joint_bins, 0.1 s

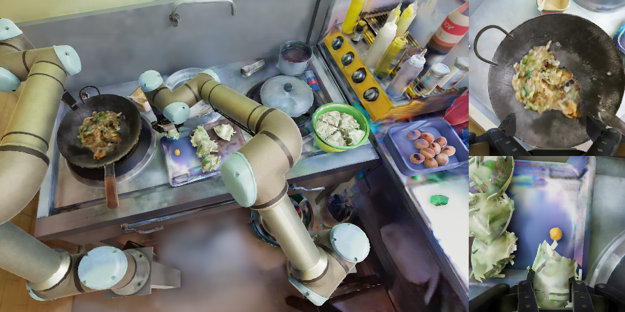R joints 127 -46 63 -107 -91 22, 534 198 111, 1 0 -100, -27 96 0, 37. L joints 94 -76 82 -96 -90 -135, 577 549 291, 0 -1 -100, -64 -77 0, 87. Camera -105 -26 1051, 47 -3 -88, -9 -100 -2

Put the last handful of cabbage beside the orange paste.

128 130 130 123 128 128 0 128 128 128 128 128 128 255
